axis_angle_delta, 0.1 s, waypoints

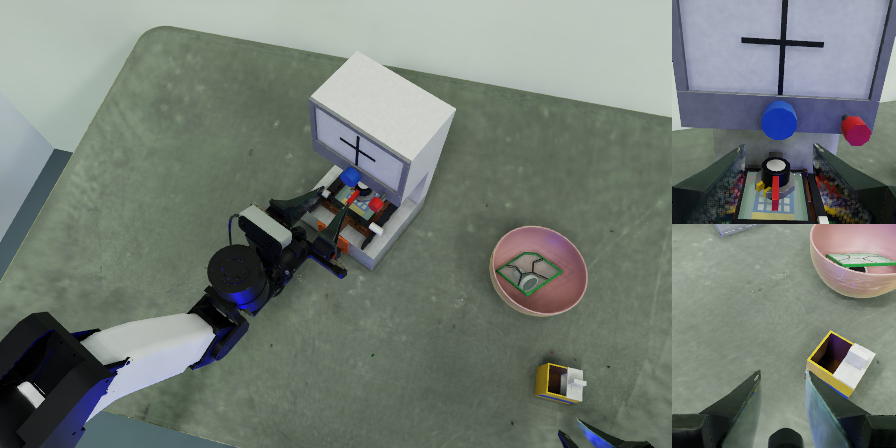R 244 -284 110, 63 51 -58, 61 -79 -3, 25. L 464 93 175, 91 -41 -3, -41 -91 5, 42. Camera 159 7 787, 40 10 -91, 24 -97 -1

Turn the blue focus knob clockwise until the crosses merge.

right position: 0.0 0.0 0.0; rotation: 0.59 0.73 0.34 0.3; gripper: 2.6
left position: -4.7 2.2 0.4; rotation: -0.64 -0.77 0.01 1.0; gripper: 4.2
